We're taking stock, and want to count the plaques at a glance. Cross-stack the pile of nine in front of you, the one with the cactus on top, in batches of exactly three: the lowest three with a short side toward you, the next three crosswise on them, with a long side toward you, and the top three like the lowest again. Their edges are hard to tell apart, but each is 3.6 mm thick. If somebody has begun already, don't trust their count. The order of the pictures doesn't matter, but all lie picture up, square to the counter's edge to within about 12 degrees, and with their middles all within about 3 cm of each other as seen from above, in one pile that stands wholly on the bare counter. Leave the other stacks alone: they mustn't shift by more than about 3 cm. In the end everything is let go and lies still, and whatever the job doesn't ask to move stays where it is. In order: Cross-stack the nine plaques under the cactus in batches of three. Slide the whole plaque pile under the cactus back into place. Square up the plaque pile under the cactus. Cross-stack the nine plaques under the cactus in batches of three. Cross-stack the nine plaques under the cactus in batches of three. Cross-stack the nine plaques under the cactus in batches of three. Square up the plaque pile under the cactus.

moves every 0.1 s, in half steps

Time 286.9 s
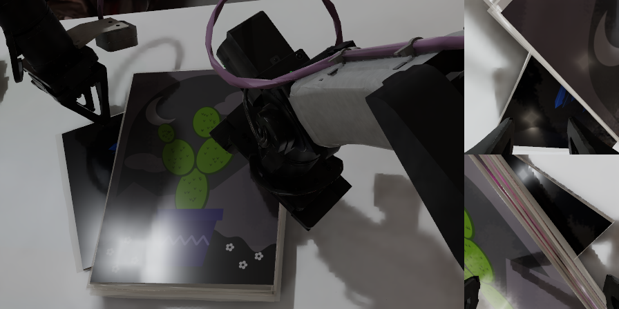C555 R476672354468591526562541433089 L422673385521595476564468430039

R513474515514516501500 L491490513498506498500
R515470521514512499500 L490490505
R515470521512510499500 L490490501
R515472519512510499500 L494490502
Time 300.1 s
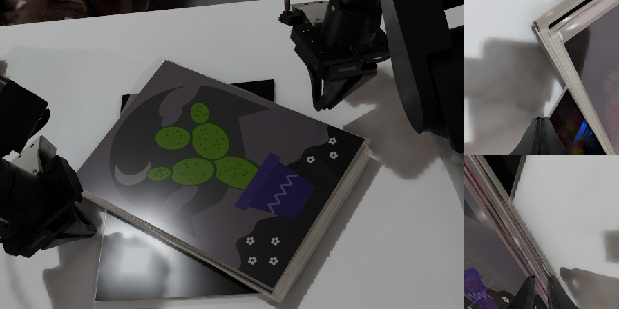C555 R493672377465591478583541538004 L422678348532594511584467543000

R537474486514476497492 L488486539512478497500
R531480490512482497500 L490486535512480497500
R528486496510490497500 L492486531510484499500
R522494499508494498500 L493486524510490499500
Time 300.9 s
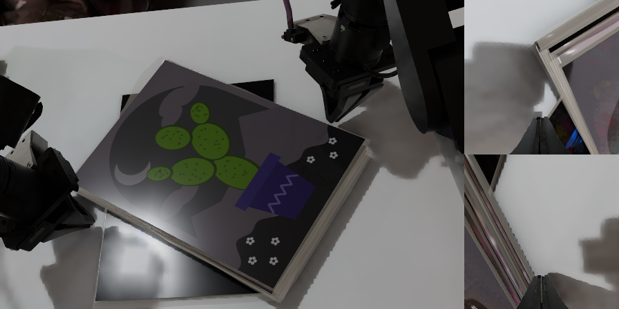C555 R495678376467592481579539548000 L421678351532593515580464548000

R520504495 L497500514506496502500
R519508491 L498510508
R519506489 L500510506
R519506489 L498514500
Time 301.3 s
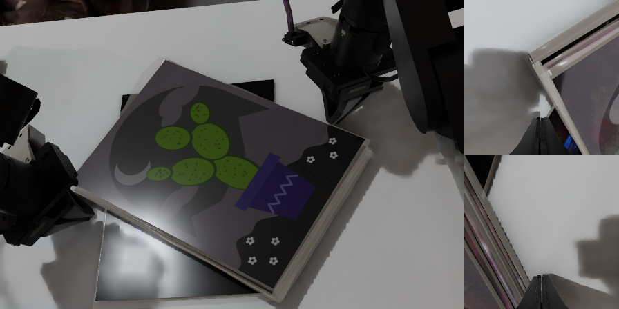C555 R495679376466592482578538549000 L421677353532593519579462548000

R519506491 L498520498
R519510489 L496524496
R519512487494500496500 L496526494
R521514485494500496500 L496526494
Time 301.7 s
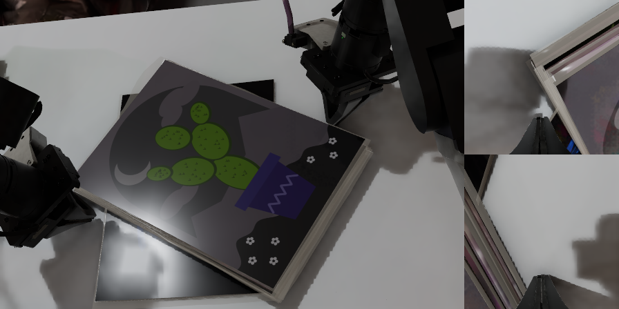C555 R495681377466592482578538549000 L421679353532593519579462548000

R519512487494500496500 L498526494
R521508487494500496500 L498522496
R519508487496500496500 L498518496
R519508487496500496500 L498514496
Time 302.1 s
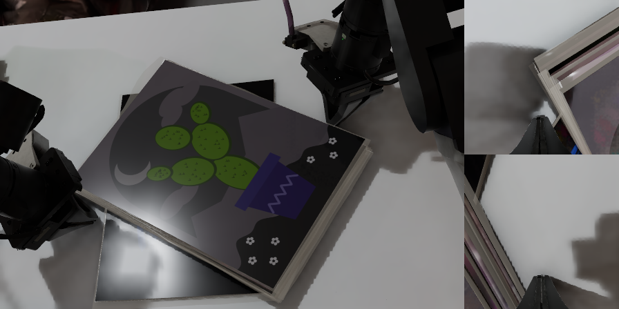C555 R495681377466592482578538549000 L421680353533593519579462548000

R521508487496500496500 L498512494
R521508487496500496500 L496514492
R519508487496500494500 L496512494
R519508487496500494500 L498508494
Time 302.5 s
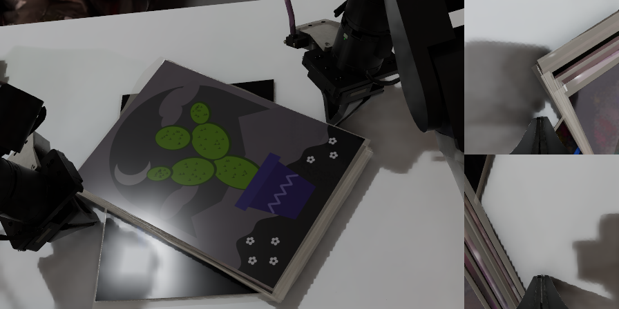C555 R495681377465592482578539549000 L421681353532593519579463548000

R519508487496500494500 L498506496
R521508487496500494500 L498506494
R521508487496500494500 L498506494
R525508476493500490500 L498508502
R528508468491500487500 L498508508494498502500
R524508463491500487500 L501508512494498502500
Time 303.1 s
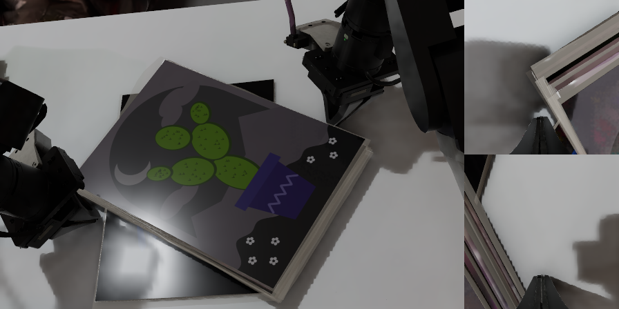C555 R495681377465592483578539549000 L422681354533592519579462549000

R522508459489500487500 L503510514494500504500
R521506451489502487500 L505516512496502504500
R517506445487502487500 L503514514496502504500
R514506437485504487500 L501512520498504504500
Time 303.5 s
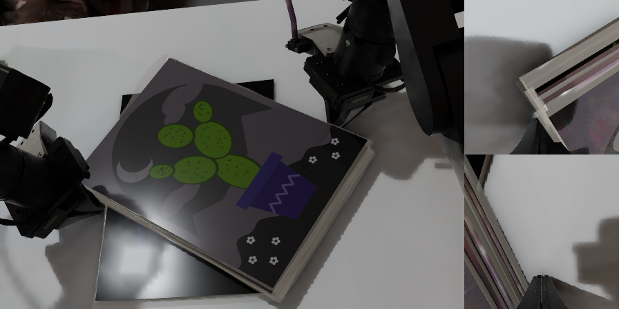C555 R495681375465592484579538548000 L423681357533593518578462549000

R510506439487504487500 L499512524498506504500
R506506436487508489500 L496510526498510504500
R506504428487510489500 L490506535498514506500
R503504412483514489500 L491504547500520506500
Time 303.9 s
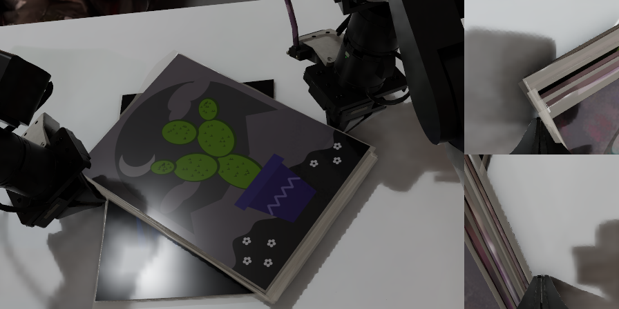C555 R495681372466593489581535546000 L423681360534593515579463549000

R498502404479518491500 L489504549504524506500
R494500404479520491500 L487500557504530506500
R488502405480522493500 L492500565504534506500
R485500409482522495500 L495498556506530504500
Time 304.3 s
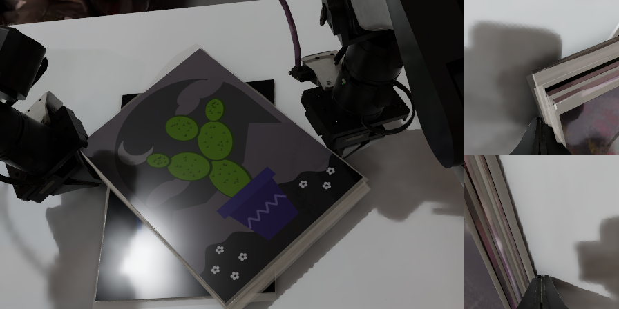C555 R494681363467594491586534538000 L422681367535593512583464543000

R483502413482522497500 L501492546506530504500
R483500419484522497500 L501490554506536504500
R481498421484524499500 L508490562506540502500
R477502421484524499500 L515494553508536500500
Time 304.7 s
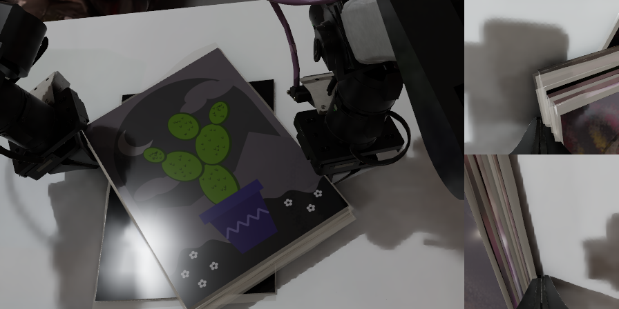C555 R491681356466594494590534528000 L421681373534594508588466533000

R477498423486524499500 L521494543506532498500
R476496427486524499500 L527496542506532498500
R474498427486524499500 L527492542504530496500
R472502432488524499500 L532494538504530496500
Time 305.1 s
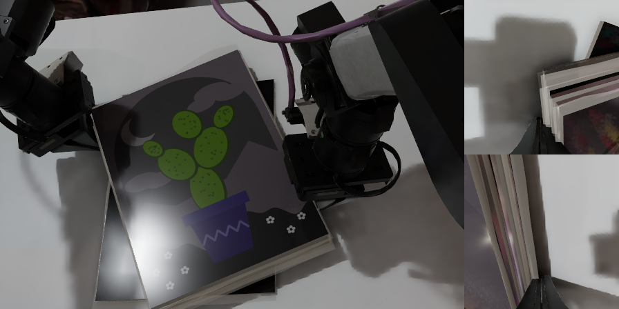C555 R487681348466594496592535518000 L422681380533594505592467522000

R472500436490524499500 L536498534504530494500
R470496440492524498500 L540498530502530494500
R470494442492526498500 L542498528502530492500
R473496448492526500500 L543496521500528492500
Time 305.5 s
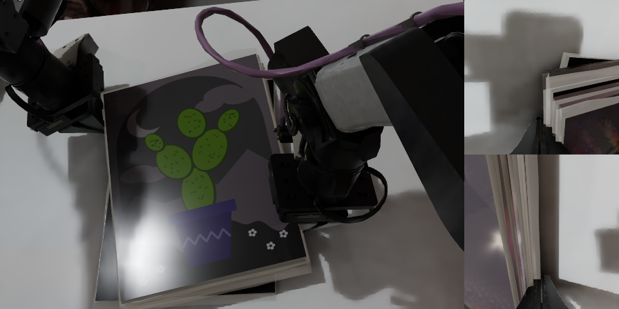C555 R483681342466594498593535509000 L424681386533594502594467512000

R471496446492526500500 L543494515500526492500
R471496456492520500500 L543498509500524492500
R484498473494516500500 L540502502500520492500
R480498469494516500500 L542500499500518492500
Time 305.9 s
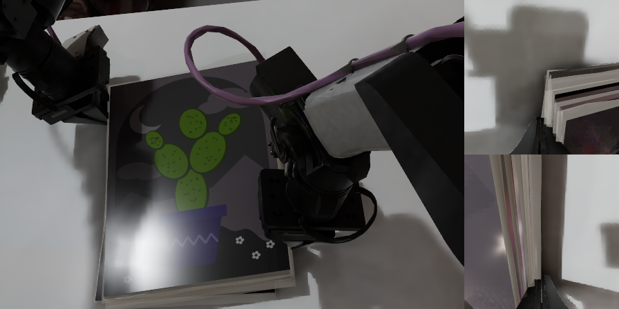C555 R480681338466594499594534502000 L426681388532595499594468506000

R480496469496518500500 L544500503499518490500
R482492469496514500500 L548498503499518490500
R486490473496512502500 L548498503499518490500
R484492473496510502500 L548496501499518490500
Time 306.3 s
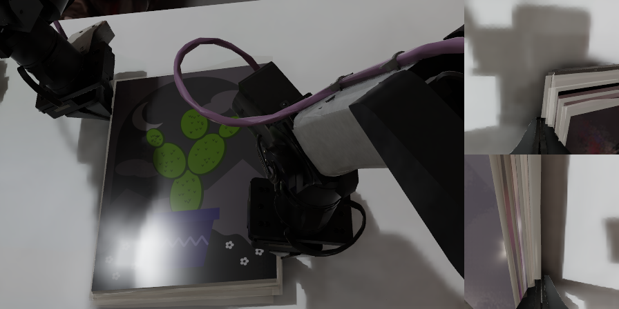C555 R477681336467594501594533495000 L427681390532595498595468502000

R489492477498508502500 L546494497499518490500
R491492481 L542494496499514488500
R495492484 L540494494499512488500
R497490486 L540494494499510488500
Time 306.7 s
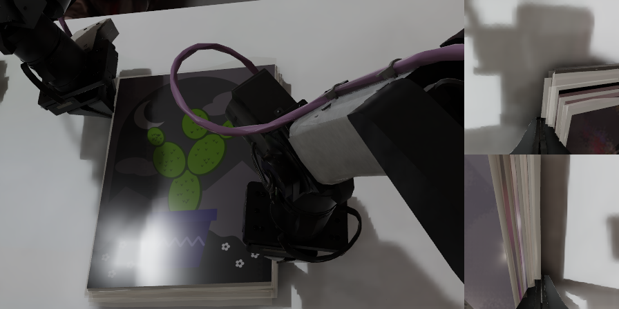C555 R476681335467594501594533492000 L427681390531595498595469500000

R497490486 L540494494499510488500
R500500500500500500500 L500500500500500500500
L500500500
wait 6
R516488499 L486488501
R532478498 L470478502
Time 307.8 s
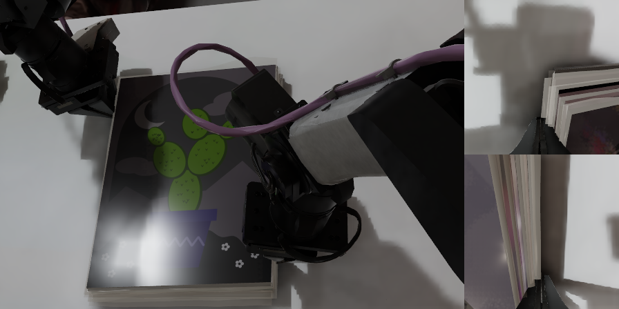C555 R476681335467594501594533492000 L428681390531595498595469499000

R542434498 L460436502
R548390497 L456392503
R534396502502500508514 L466390500502502496514
R518426505503500516509 L484396501508504492506
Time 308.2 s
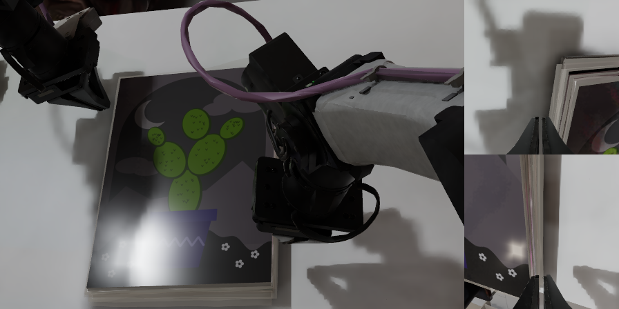C555 R480670335464593503593536492003 L423675391531595496595469501002

R512464501499498524518 L497424486505504488506
R506478502498498532510 L503446478501504484500
R500474506502498542521 L504456474501504482508
R491466517509498550515 L506458472501504480506
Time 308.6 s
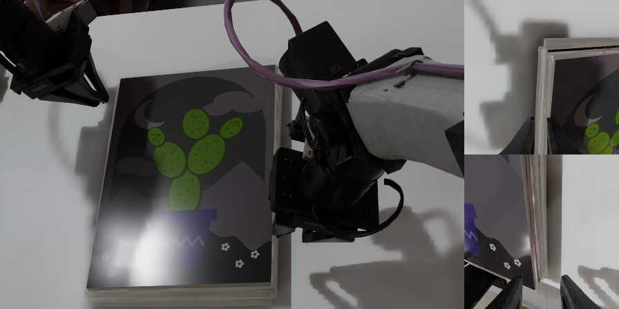C555 R481668335450586500586550490030 L425670387536593495593464499011

R485460521513498553522 L507458478505504480509
R481456525515498555514 L509460485507504478506
R479454525515498555521 L511462487509502477509
R480452527515498557514 L511464489509502477506
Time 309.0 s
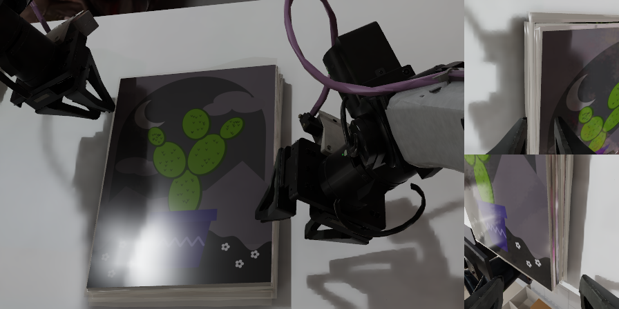C555 R480665337430572502571570490058 L426669383543590492590457499021

R481454525515498553522 L511466489509502477508
R485458523515498549515 L510466493511502477505
R487466519510498541508 L508466498511502479500
R489470519508500540514 L508466498511502481506
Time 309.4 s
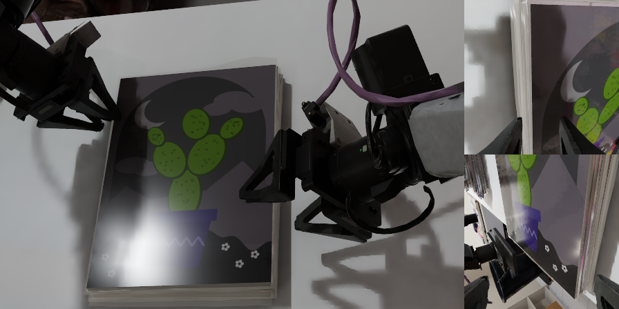C555 R477662339417556505556583493075 L428670380549587491587451498027

R491470521508500540514 L508466500511502481506
R495472520508502538508 L508466498511502481500
R497474518508502528500 L504466502511502485500
R499476514507502518500 L502464508511502489500
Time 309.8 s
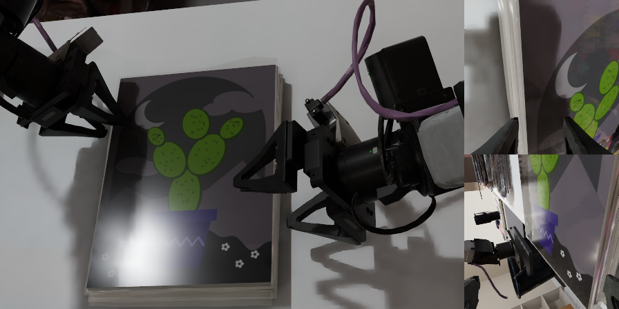C555 R476660341409541505541591494089 L429670378554584491584446498033

R501478512507502512500 L499464510512502491500
R505486510504502506500 L499464510510500491500
R506490508 L496464508510500493500
R508492506 L496464508510500493500
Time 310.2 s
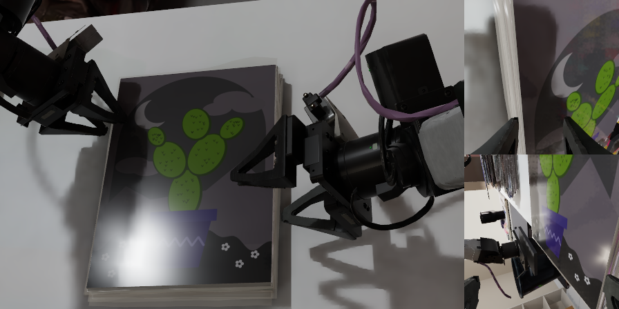C555 R475658342408539506538592496089 L429669378555583492583445497033

R506494506 L496470506508500494500
R504494504 L498482502
R502496502
R502496502 L500504496
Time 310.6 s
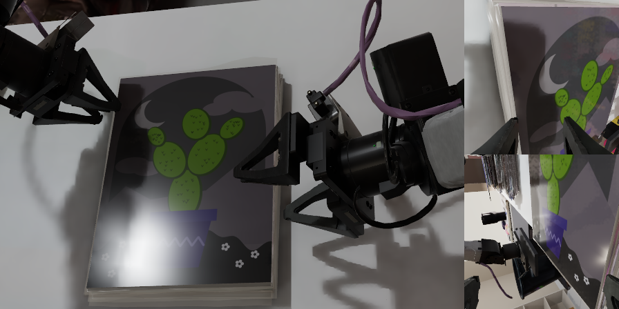C555 R476658342408538507538592496089 L429665380557582495582443495033

R500496500 L500504496
L500504498
L500504498
L500504500
L500504500
hold
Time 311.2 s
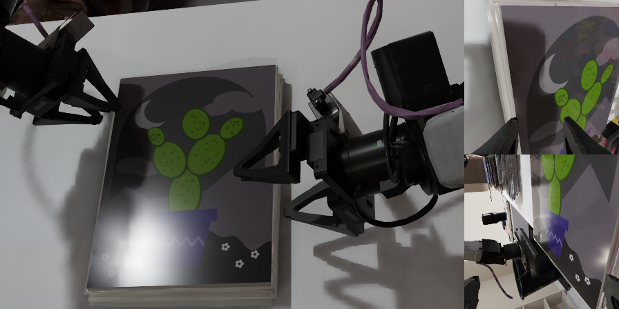C555 R476658342408538507538593496089 L429665379557582495582443495033

hold
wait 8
R500520504 L498520498
R498538506 L494534498
R498538506 L494534498
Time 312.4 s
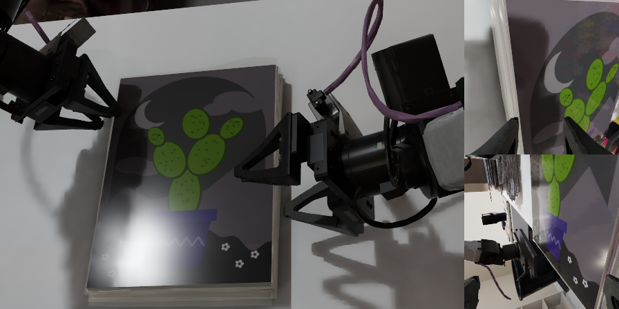C555 R476658343408537508537593498089 L429667379557582494582443495033

R498546504 L496532502
R496542504 L498526508
R496540504 L500524508
R498540502 L498524506
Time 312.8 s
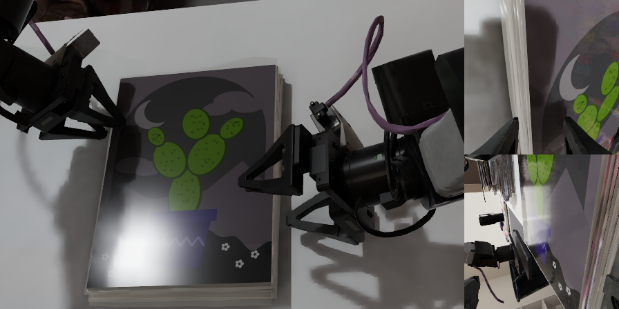C555 R476664343408537508537593497089 L429672378557582493582443496033

R496534502 L498520504
R496532502 L498516504
R496532500 L498516506
R496532498 L498516506
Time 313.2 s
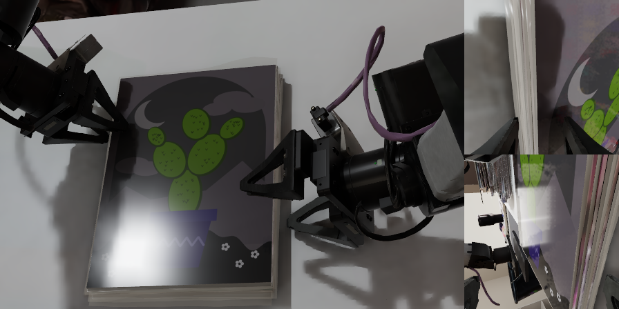C555 R476667344407537508537593498089 L429674378557582494582443496033

R496530496 L498516504
R496530496 L498516502
R498526496 L498512502
R498522496 L498510504
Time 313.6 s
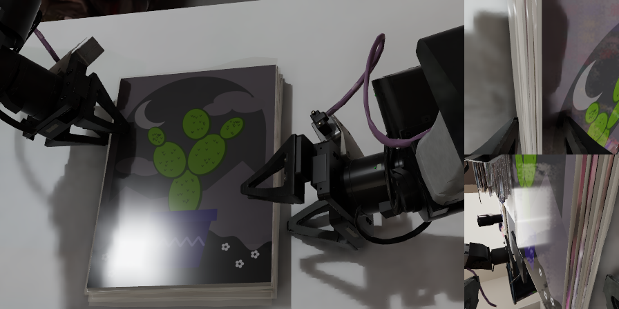C555 R476669344407537508537593498089 L429675378557582494582442496033

R498518496 L498510502
R498518496 L496508502
R498518496494500498500 L498510502
R498520494494500498500 L496510502
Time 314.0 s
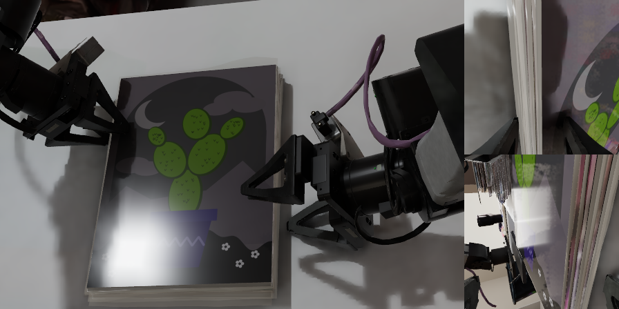C555 R476670344407537508537593498089 L429675379558581494581442496033

R498516496 L496508502
R498510496 L496508502
R500508498 L496508502
R502508498 L496508500
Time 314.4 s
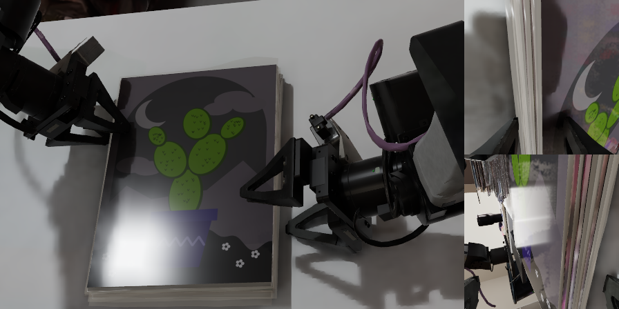C555 R475670343407536508536593497089 L429675379558581494581441495033

R502508498 L496508500
R502508498 L496508500
R502506498 L496508500
R502506498 L496506500
R502506498 L496506500
R502506498 L496506500
R502506498 L498506500
R502506498 L498506500
R502506498 L496506500
R502504498 L496506500
R492504498 L510506499
R482502499 L522506499
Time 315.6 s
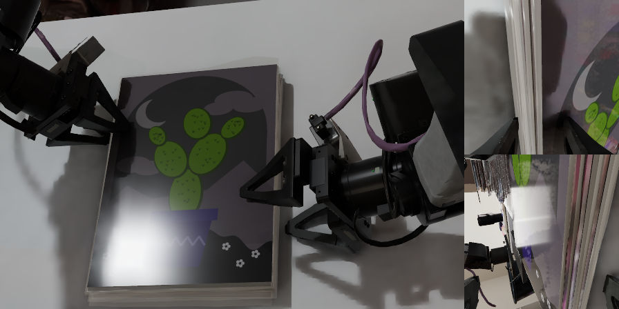C555 R475670343407536507536593497089 L429675379559581494581441495033

R476504499 L532508500
R476504501 L538508502
R486504503 L540508504496498506500
R492504504 L540506504496498506500
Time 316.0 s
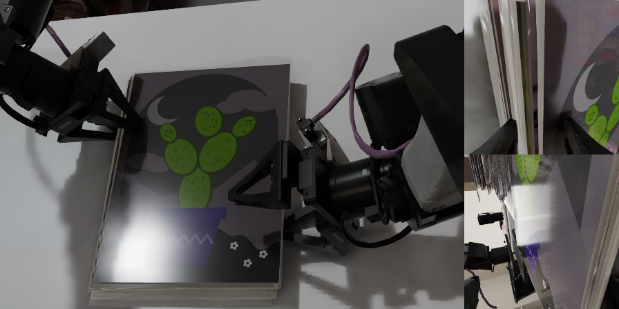C555 R472670343407536506536593497089 L433675380559581496581441494034

R494504502 L540508504496498504500
R496504502 L536506502494498504500
R498504502 L530506500494498504500
R498502502 L522504497494498504500
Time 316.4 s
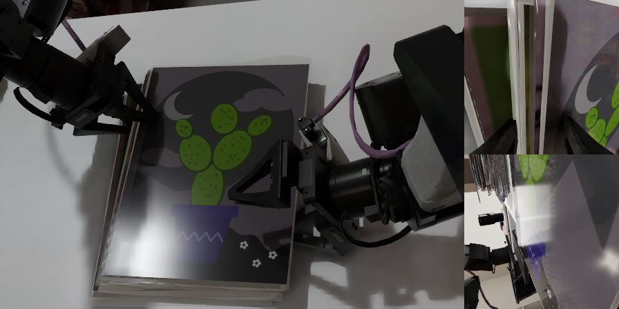C555 R472670343407536507536593496089 L438675382558581496581442494034

L520504495494498504500
R500502502 L520502497494498504500
L524502499494498504500
L526504498
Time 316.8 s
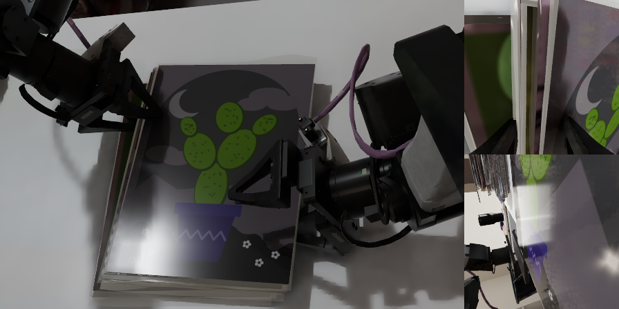C555 R472670343407536507536593496089 L439675382558582496581442494034

L522502495
L518502493
L515502491
R502502502 L515502489
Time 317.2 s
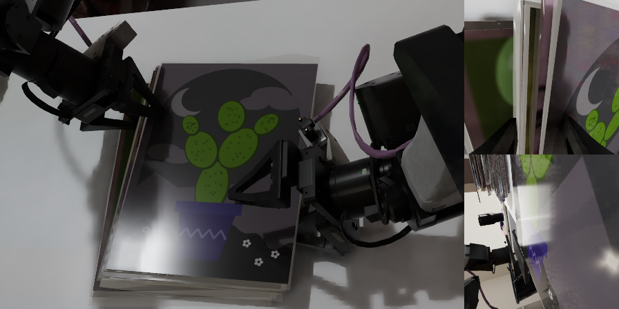C555 R472670343407536507536593496089 L439675383557582497582443495034

L513500489
R500500500500500500500 L500500500500500500500
hold
hold
R502498500
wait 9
R518504497501500486489 L503500490498500500511
R536512494500500472489 L507500480494502500511
R550512493500500462482 L509496479494502500519
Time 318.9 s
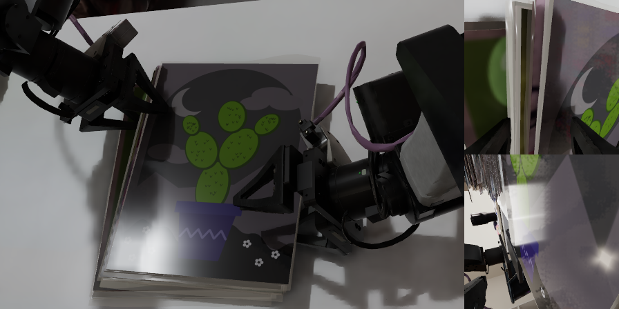C555 R474672342410543506543590495076 L440675383560580496580440495046

R553510489499500458488 L509498479494500504513
R546506493500500468494 L507500482494500506508
R536500496502500468489 L505500482494500508513
R534498496502500464489 L509498481494500508513
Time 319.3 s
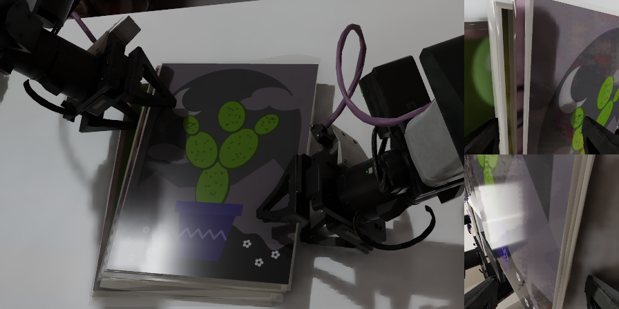C555 R479675341419558504558581493059 L442673383561579496579439494064

R526494498502500460482 L509498481494500508514
R518490501503500458488 L507500484495498510508
R510484501506498460482 L503502484494498508505
R506476508508498461488 L501504484494498508500
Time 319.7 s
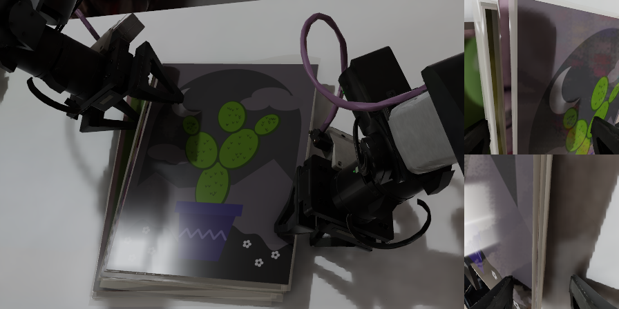C555 R482676339434575502575566492037 L443672383561580497579439494074

R505482510506500474493 L499504484494500508500
R503492510505504484500 L499504484494500508500
R501496510506504494500 L499504484494500508500
R499500510506504496500 L499504484494500508500
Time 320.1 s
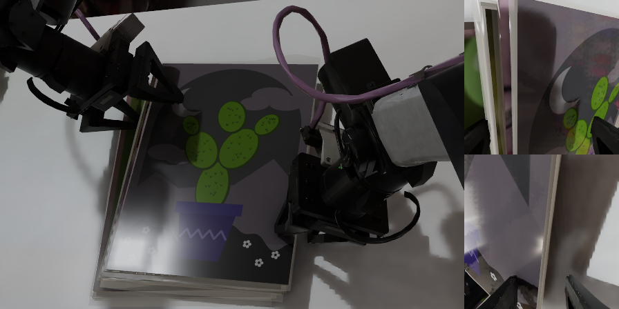C555 R482676339440580502579560493034 L443672383561580497579439494074

R501506510506504496500 L499504484494500508500
R501504510506504498500 L501504484494500508500
R501504510506502498500 L499504484494500508500
R502506508504502496500 L499504484494500508500
R502504508504502496500 L499504484494500508500
R502506508504502496500 L499504484494500508500
R502504508504502498500 L499504484494500508500
R502504508506502498500 L499504484494500508500
R502504508506502498500 L499504484494500508500
R488506507504506496500 L507510488494500508500
